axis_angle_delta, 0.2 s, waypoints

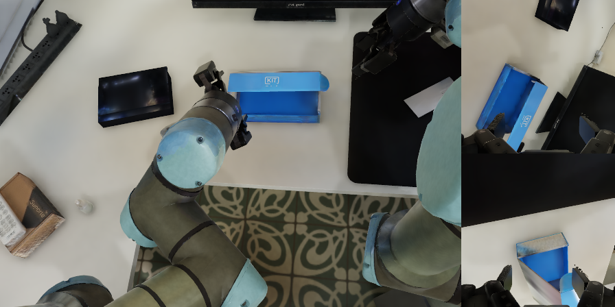R 471 -278 154, 15 53 -83, -83 52 18, 72. L 427 1 246, 66 -23 -71, 75 16 64, 88. Camera 12 12 902, 42 3 -91, -27 -95 -16

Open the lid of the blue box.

right position: 0.4 0.3 -1.0; rotation: 0.07 0.00 1.00 2.1; gripper: 7.3
left position: 0.1 -1.3 -0.8; rotation: 0.53 -0.23 -0.82 2.9
